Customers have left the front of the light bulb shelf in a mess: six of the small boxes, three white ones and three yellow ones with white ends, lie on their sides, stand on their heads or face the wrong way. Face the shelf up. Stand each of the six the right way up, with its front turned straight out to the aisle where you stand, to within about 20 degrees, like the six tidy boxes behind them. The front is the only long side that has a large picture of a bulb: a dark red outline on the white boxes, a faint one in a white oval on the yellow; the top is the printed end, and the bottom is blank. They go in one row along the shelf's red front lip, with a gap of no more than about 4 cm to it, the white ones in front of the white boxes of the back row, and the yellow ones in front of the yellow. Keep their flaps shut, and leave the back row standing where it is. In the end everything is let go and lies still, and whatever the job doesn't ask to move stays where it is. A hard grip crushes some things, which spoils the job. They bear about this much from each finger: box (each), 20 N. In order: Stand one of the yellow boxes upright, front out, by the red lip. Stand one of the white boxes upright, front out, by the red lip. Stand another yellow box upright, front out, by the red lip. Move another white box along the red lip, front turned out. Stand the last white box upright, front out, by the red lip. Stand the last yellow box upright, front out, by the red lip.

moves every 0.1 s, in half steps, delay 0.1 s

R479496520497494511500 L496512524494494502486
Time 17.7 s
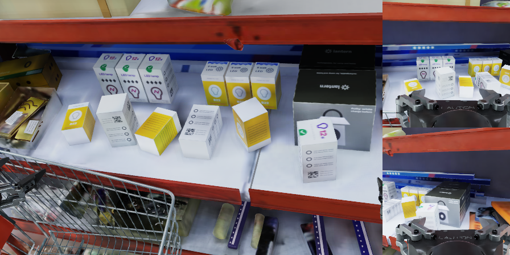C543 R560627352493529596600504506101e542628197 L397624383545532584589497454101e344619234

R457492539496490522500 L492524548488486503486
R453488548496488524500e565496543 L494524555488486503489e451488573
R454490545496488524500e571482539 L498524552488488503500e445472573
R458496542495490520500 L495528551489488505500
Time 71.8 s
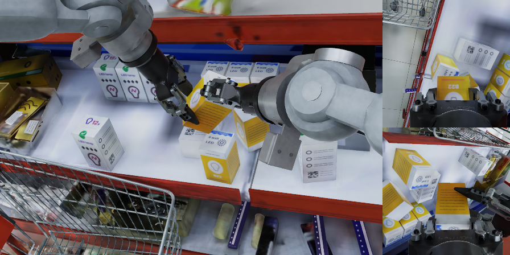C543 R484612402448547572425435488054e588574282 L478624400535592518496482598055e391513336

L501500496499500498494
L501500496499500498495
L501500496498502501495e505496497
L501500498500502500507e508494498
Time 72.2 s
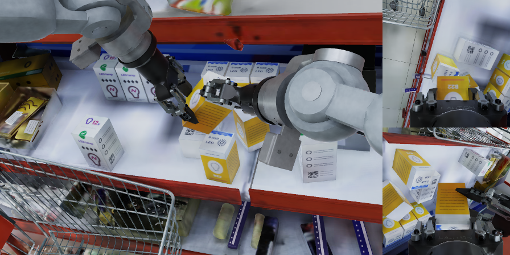C543 R483612402448547571425435488054e588574282 L478624399535592518496482598054e391513336

hold
hold
hold
hold
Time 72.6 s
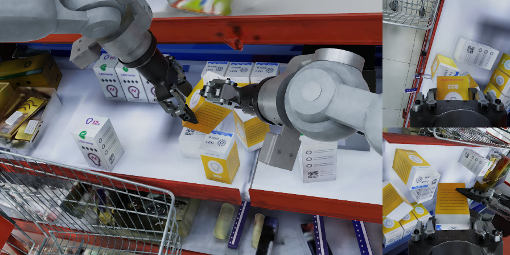C543 R483612402448547571425435488054e588574282 L478624399535592519496482598054e392512336

R502498499500500500518
R504498499500500500518
R519486476500500500513 L498498507
R533474454 L496498509
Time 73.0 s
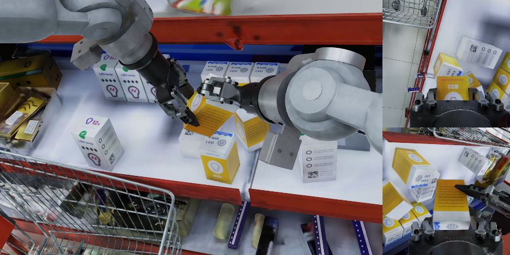C543 R484611402448546572425435488069e589573281 L479625398536592517497483598054e392512336

R526474458 L498498509
R522478457 L511506501505486495500e501496496
R529476447 L525514493509474487500e493498498
R525480460 L520518480504484491500
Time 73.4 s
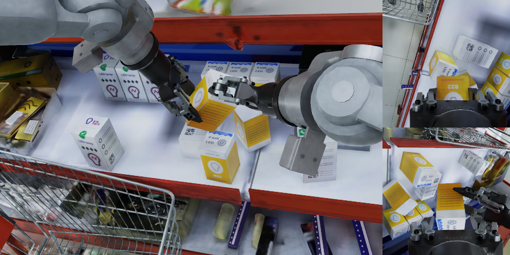C543 R492606392448546572425435488070e592571268 L482625400538589526486478597054e391512336

R529490463502502499500 L520520476503484489500
R542500456499504498500 L529520486508474483500
R554508453499504498500 L534528472506472484500
R548510456501504498500 L534528472506474484500
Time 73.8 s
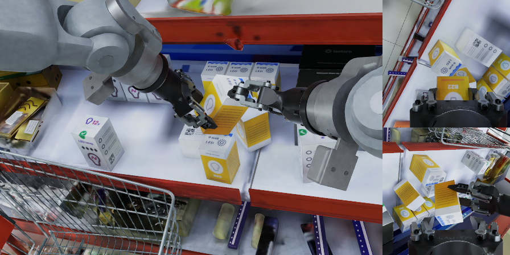C543 R501603385450545574424436489070e593570255 L487628398541583537467476591054e390514337

R549516460501506498500 L533526475506474484500
R543520461 L530526473504474484500
R544522463499504498500 L533526475504474484500
R546522465499506496500 L533526477506474484500
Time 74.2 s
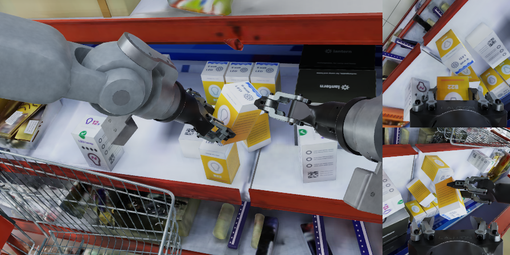C543 R512605379454545577423437491070e593570241 L494632395542576550446477581054e393519342

R542520464499504498500 L531526475506474484500e520548536
R543520466499504498500 L531526477504474484500e519556540
R545522467499506498500 L529530478504474482500
R543522466499506498500 L530528482506474482500
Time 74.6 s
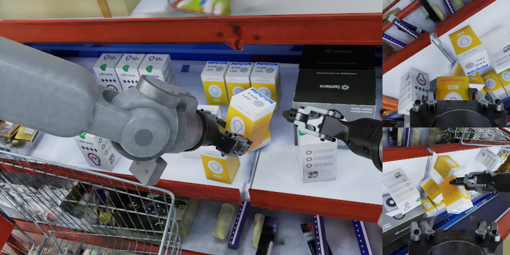C543 R520607373458544579422438493070e591569230 L499636393540569561430480569054e398527347

R543522466499506498500 L522536482506474484500
R543522468e481476451 L521538486506474484500e537582536
R545522467499504498500e482470455 L515544488506474484500e531596537
R552524470499508498500 L513542494506474482500
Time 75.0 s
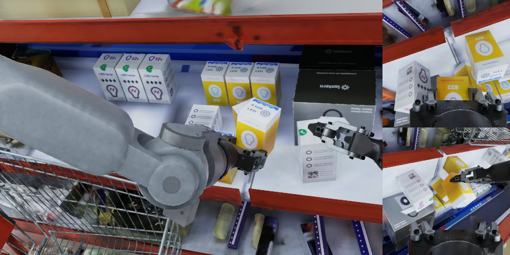C543 R530611367461544581420440494070e587565218 L503644391534559573414488550054e408542354

R549522468499508498500 L510544499506476484500
R547522469499506498500 L503546505508478485500e526594518
R549522468499506498500 L498548507507480488500e509604516
R550524470499506498500 L492548508503480487500
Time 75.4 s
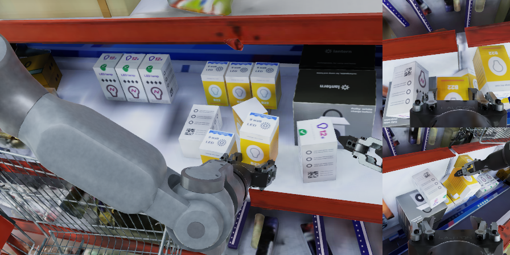C543 R539613362465543583419441497070e583562211 L504651391529552581407494537054e414557358

R546522471499506498500 L495538514504486491500
R539518475500506500500 L494536510503492495500e492570502
R532516479 L494528508503494497500e478574502
R517514487e494482493 L493518506501494498500
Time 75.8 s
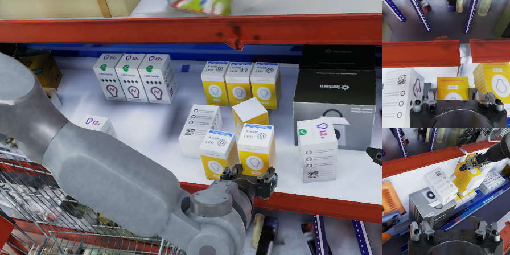C543 R548616357468542585419442499070e579559205 L503660393524548584404499528054e414572359

R516512490498504499500e495482495 L499512504
R515510488 L501514502e479546497
R513510486 L499516498e470558496
R513510488 L494516502
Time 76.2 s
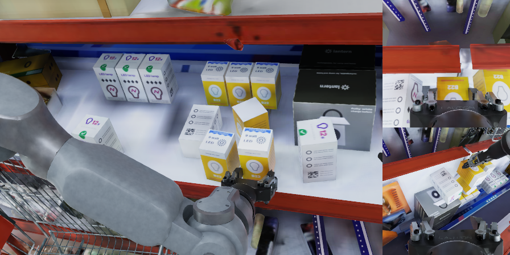C543 R550617356470542586418442500070e578557204 L503662393524547585404499527054e411579359

R514510490500502500500 L499510502
R514510490 L501512502e482538494
R511512489 L500514500e480546493
R510510491 L494512502
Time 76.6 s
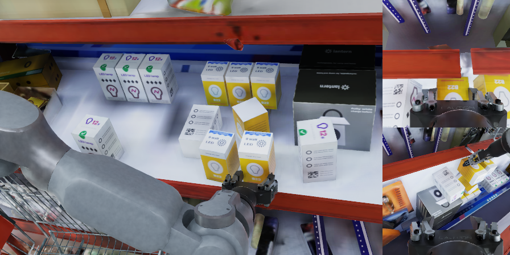C543 R553617354471541586418442500070e577556203 L503664393524547585404500527054e408586358

R505508495
R501506496
R501506496
R501506496
R499506496
R499506496
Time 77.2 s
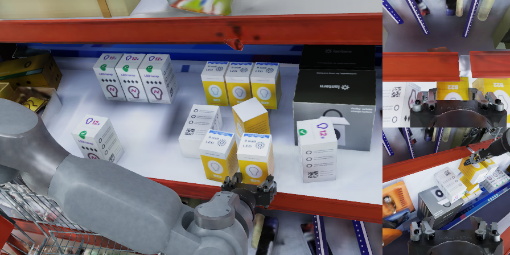C543 R554618354471542586418442500070e577556203 L503665394523547585404500527054e407589358

R499504498
hold
hold
hold
L499498498500500500523
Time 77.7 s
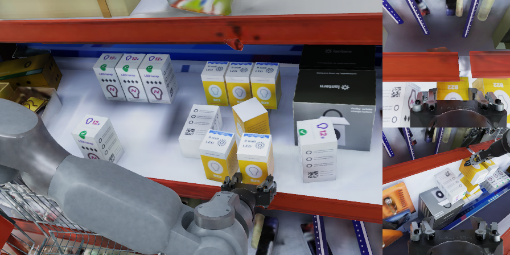C543 R554618353471542586418442500070e577556203 L503665394523547585404500527054e407589358

L499498498500500500523
L494488479500500500517
L490478461500500500505e482518496
L493470452498506499500e472516497
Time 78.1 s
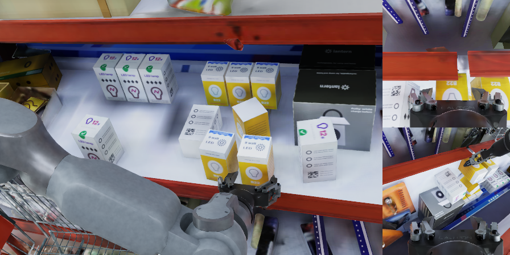C543 R554618353471542586418442501070e577556203 L502662391523547585404499526076e405588358

L491470453498508499500
L497458459499518498500
L504456462500528500500
L502452468498532501500
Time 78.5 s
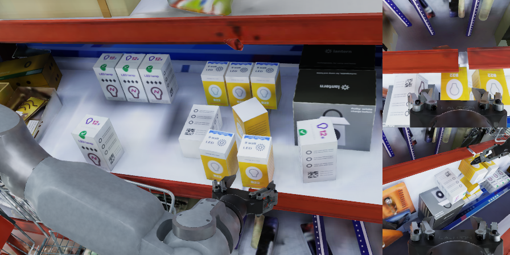C543 R554618353471542586418442501070e577556203 L501656384531547582406500535076e399587358

L504452468498534501500
L504452478500536500500
L507458481501538502500
L507462496501536502500
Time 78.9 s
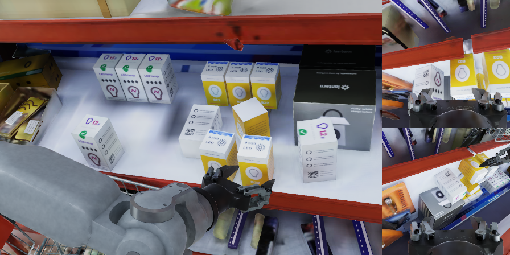C543 R554618353471542586418442501070e577556203 L503645378554547570421500561076e384575356

L511466503501536502500
L512478515501534502500e438472477
L514484523501534502500e449480479
L515490533500534500500
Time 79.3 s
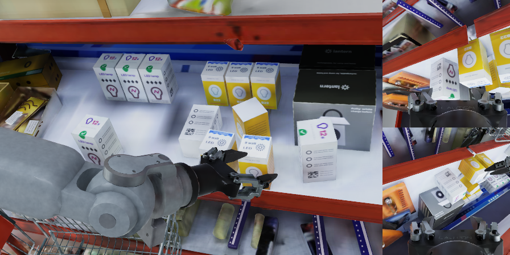C543 R554618353471542586418442501070e577556203 L507640378570548552441499580076e372567353

L515492540502534499500
L511502542502534501500
L515502541501534502500
L516504545500532500500
